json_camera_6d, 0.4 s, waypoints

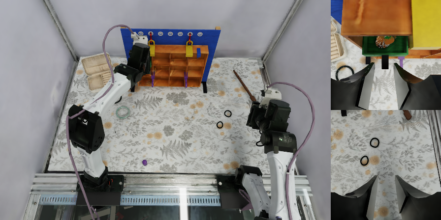R 360 28 857, 11 -40 91, 99 13 -6, 30. L -109 -206 972, 0 -48 87, 100 3 1, 34. Camera 981, 0 -50 -87
{"right": {"position": [0.360, 0.028, 0.857], "rotation": [0.097, -0.909, -0.406, 0.989, 0.133, -0.060], "gripper": 0.030}, "left": {"position": [-0.109, -0.206, 0.972], "rotation": [0.033, -0.874, -0.484, 0.999, 0.031, 0.012], "gripper": 0.034}}

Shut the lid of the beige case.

{"right": {"position": [0.360, 0.028, 0.857], "rotation": [0.096, -0.908, -0.407, 0.989, 0.132, -0.061], "gripper": 0.030}, "left": {"position": [-0.141, -0.156, 0.909], "rotation": [0.007, -0.874, -0.486, 1.000, -0.006, 0.024], "gripper": 0.034}}
